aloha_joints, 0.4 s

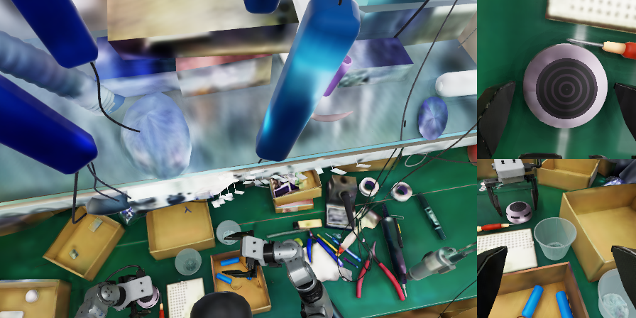R joints -42 -25 -1 -36 16 61 71, 248 1 150, 13 94 -31, 99 -14 -1, 81. L joints -18 113 -40 -10 -45 -7 -51, 185 249 20, 6 -42 -91, -98 -19 2, 81. Camera 30 -29 1053, 49 -3 -87, -9 -100 -2
[-0.317, 1.974, -0.703, -0.173, -0.791, -0.114, -0.893, 0.99, -0.737, -0.443, -0.020, -0.620, 0.278, 1.068, 1.241, 0.99]

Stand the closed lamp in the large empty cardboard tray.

[-0.316, 1.975, -0.700, -0.190, -0.783, -0.108, -0.874, 0.99, -0.737, -0.443, -0.020, -0.620, 0.278, 1.068, 1.241, 1.00]
